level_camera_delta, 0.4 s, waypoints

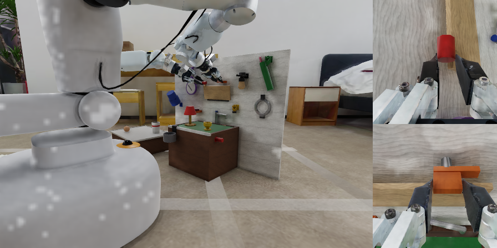R 178 -24 1116, 62 49 61, 70 0 -72, 28. L 95 -18 1206, 89 45 -6, -44 80 -42, 18. Camera 448, 0 18 98, 100 0 0

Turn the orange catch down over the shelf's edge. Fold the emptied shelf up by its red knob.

R500500500500500500497 L510494509495499504496
